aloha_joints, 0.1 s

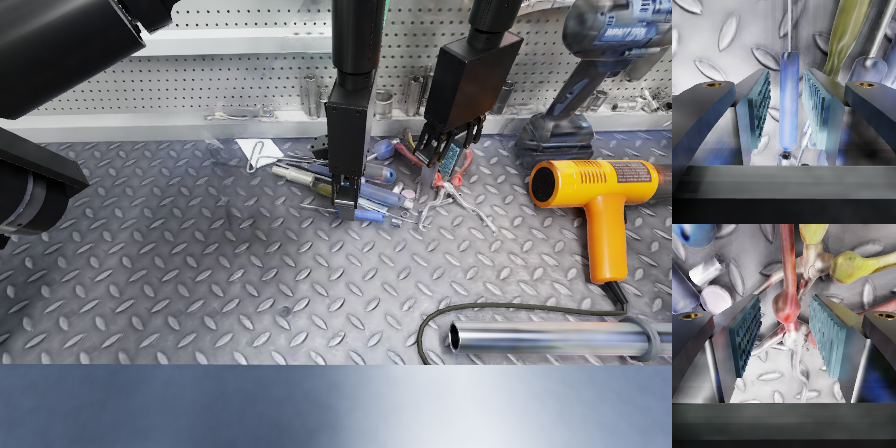R joints 20 75 -61 105 104 15, 486 -162 39, 0 0 -100, 55 -84 0, 34. L joints -24 109 -37 69 -104 43, 423 -16 31, -1 0 -100, 98 -19 -1, 22. Torso joints 108. Base. Head 0 55. Camera 112 0 422, 57 1 -82, 0 -100 -1
[-0.424, 1.906, -0.642, 1.210, -1.809, 0.746, 0.27, 0.354, 1.316, -1.059, 1.831, 1.818, 0.254, 0.40, 0.108, 0.000, 0.000, 0.000, 0.001, 0.960]

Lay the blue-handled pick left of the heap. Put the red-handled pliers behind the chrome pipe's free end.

[-0.407, 1.896, -0.663, 1.222, -1.796, 0.739, 0.27, 0.346, 1.312, -1.066, 1.826, 1.812, 0.257, 0.43, 0.108, 0.000, 0.000, 0.000, 0.000, 0.959]
